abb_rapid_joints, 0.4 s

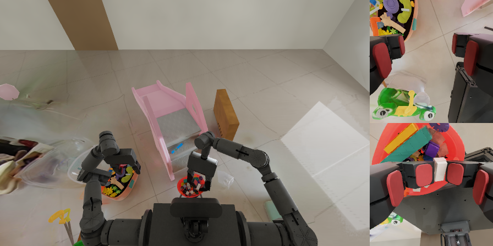R joints 8 108 147 43 142 -78 -109, 301 -35 464, -32 12 -94, -38 -93 1, 2. L joints -149 -61 126 -112 -72 133 -66, 384 441 520, 1 2 -100, 1 -100 -2, 106. Camera -65 25 1623, 63 2 -77, 2 -100 -1
T_ROB_R: MoveAbsJ [7.7,107.8,146.7,43.4,142.1,-78.0,-109.1], vmax, fine, tool0;
T_ROB_R: g_MoveTo 2.3;
T_ROB_L: MoveAbsJ [-148.8,-61.0,126.3,-112.4,-71.7,133.0,-65.7], vmax, fine, tool0;
T_ROB_L: g_MoveTo 106.0;

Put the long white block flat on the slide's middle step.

T_ROB_R: MoveAbsJ [9.7,107.5,148.1,43.0,142.6,-80.2,-109.1], vmax, fine, tool0;
T_ROB_R: g_MoveTo 0.0;
